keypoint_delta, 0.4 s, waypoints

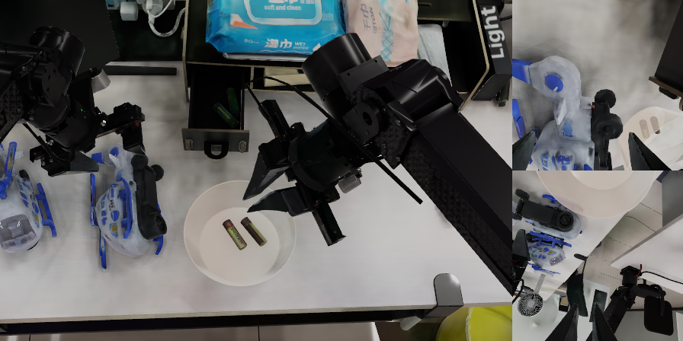R 27 619 275, -62 78 -13, 43 19 -88, 10. L -165 762 401, 39 92 5, 91 -39 16, 75. Camera 849, 4 89 45, 100 -5 0

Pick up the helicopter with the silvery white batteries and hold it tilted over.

R500500500498499504502501496 L527552502498500499507499504
